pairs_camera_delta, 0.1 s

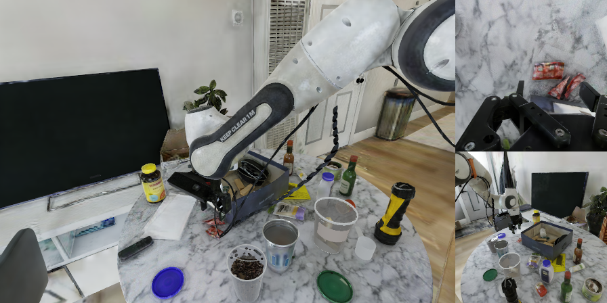R -47 201 699, 7 90 43, -77 -23 60, 77. Camera 591, -5 -89 -45

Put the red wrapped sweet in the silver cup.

position x=-3 y=+36 z=+22 rotation rx=+0.7 ry=-0.5 rz=+0.8 grip=+1
